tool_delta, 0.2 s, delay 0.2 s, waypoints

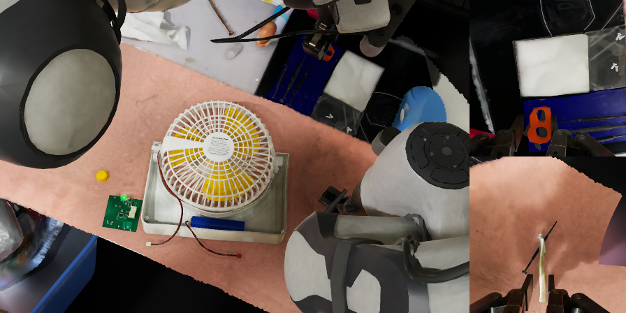R 198 853 191, 0 100 0, 78 0 -62, 21. L 173 847 496, 0 100 0, -55 0 -84, 35. Camera 867, 4 94 34, 100 -4 0

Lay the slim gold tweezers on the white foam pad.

R500500500499500500479 L500500494500500499499
